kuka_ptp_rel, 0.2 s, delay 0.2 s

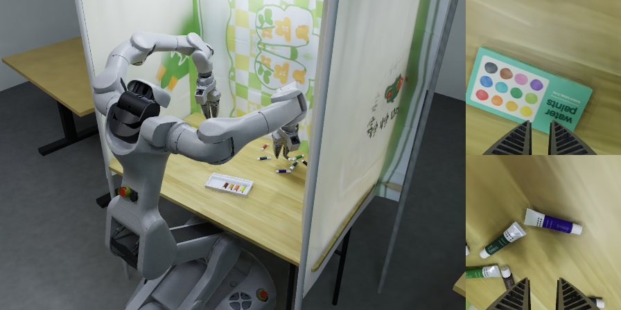R joints 28 -20 -119 -66 -98 45 -22, 652 -52 57, 23 26 -94, -85 52 -6, 27. L joints -38 39 132 -58 9 -52 -47, 619 315 112, 15 0 -99, -33 94 -4, 19. Camera -808 -994 1235, 64 53 -56, 64 -77 0

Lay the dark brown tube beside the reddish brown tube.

R: PTP_REL {A1 -2.04, A2 2.21, A3 -0.80, A4 6.52, A5 -2.54, A6 -4.73, A7 -3.93}
R: GRIP(27.3)
L: GRIP(19.3)
